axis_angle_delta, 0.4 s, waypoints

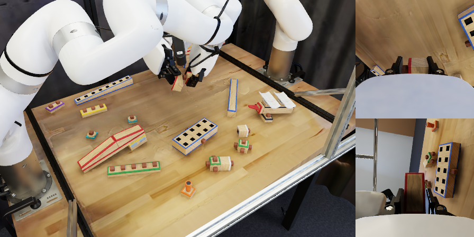R 15 19 181, -94 1 -33, 33 14 -93, 31. L -3 -37 164, 35 14 -93, -84 48 -24, 43. Camera -679 499 700, 63 -45 -64, -58 -82 0

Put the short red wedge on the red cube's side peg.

right position: 0.0 0.0 0.0; rotation: 0.58 -0.06 0.81 0.3; gripper: 0.0
left position: -0.5 0.1 -0.2; rotation: 0.21 0.95 -0.22 1.2; gripper: 0.0
